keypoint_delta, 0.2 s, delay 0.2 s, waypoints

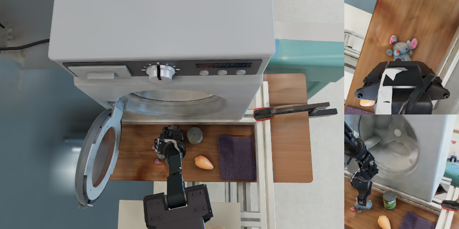R -98 875 92, -17 98 -7, -35 1 94, 47. Camera 927, -10 97 21, 99 10 0

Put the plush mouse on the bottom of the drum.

R500505499503501495499501503
